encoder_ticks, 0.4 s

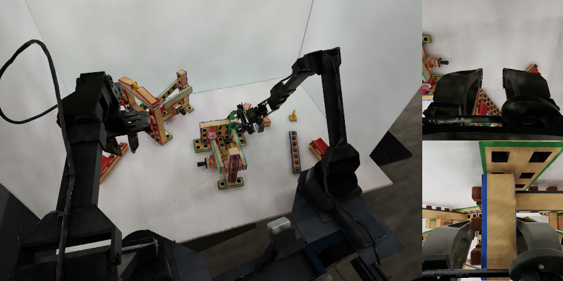R joints -6 40 22 81 61 30, 415 -136 69, 17 85 -50, -98 19 0, 43. L joints -12 -31 28 0 89 -4, 210 246 348, 9 -1 -100, 15 99 1, 26. Camera -220 190 828, 60 -24 -76, -38 -92 -1
1979,2501,2299,2970,2738,2387,43,1909,1690,2361,2049,3057,2002,26

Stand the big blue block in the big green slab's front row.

1979,2517,2306,2974,2725,2369,0,1909,1690,2361,2049,3057,2002,26
